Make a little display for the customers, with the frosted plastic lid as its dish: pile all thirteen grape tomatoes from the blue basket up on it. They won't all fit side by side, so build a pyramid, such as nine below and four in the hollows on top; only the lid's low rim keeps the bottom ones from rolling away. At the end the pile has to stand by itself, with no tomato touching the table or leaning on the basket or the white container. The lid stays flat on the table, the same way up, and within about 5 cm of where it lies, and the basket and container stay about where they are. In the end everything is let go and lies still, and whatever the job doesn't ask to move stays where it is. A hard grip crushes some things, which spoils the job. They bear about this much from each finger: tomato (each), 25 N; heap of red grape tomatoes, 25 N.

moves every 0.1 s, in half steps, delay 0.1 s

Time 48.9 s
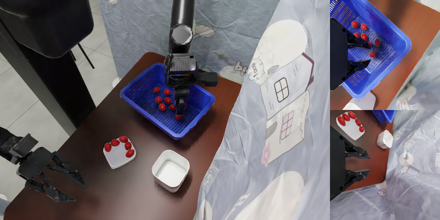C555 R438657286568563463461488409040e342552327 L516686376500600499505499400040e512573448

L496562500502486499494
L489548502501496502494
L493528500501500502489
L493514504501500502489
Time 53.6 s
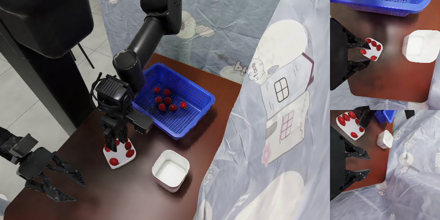C555 R438657286568563463461488409040e342552327 L460674336488598482450478416040e498588425

L615454607510506490500
L619466607509506488500
L622486612510506490500
L622496612510508490500
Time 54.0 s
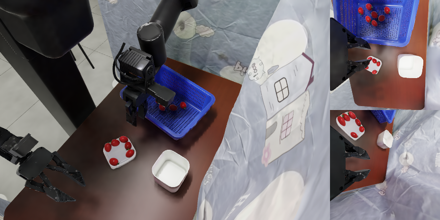C555 R438657286568563463461488409040e342552327 L480667358492599489444486418041e509578442

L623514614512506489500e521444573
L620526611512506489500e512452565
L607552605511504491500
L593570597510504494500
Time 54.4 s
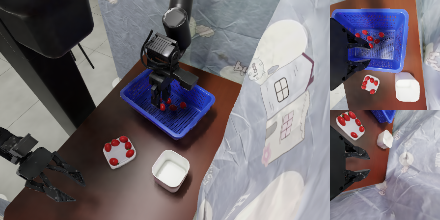C555 R438657286568563463461488409040e342552327 L499672377497600495439494421041e513569453

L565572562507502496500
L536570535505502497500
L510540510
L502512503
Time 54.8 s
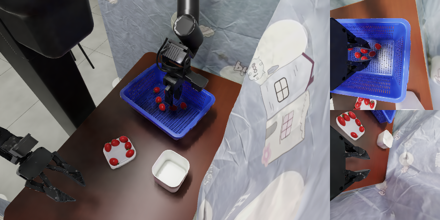C555 R438657286568563463461488409040e342552327 L510685388499600499438499422041e514568454

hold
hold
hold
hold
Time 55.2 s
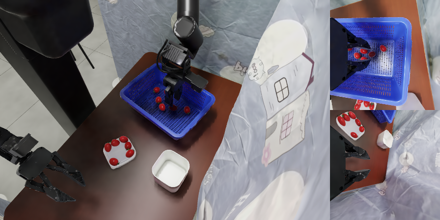C555 R438657286568563463461488409040e342552327 L510685388499600500437499422041e514569453

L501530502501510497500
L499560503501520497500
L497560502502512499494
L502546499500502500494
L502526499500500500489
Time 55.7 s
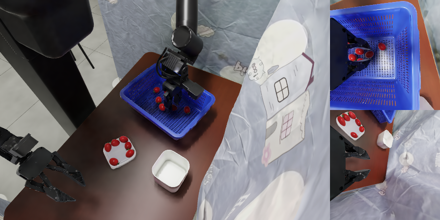C555 R438657286568563463461488409040e342552327 L510695389500600500431500427039e513572449

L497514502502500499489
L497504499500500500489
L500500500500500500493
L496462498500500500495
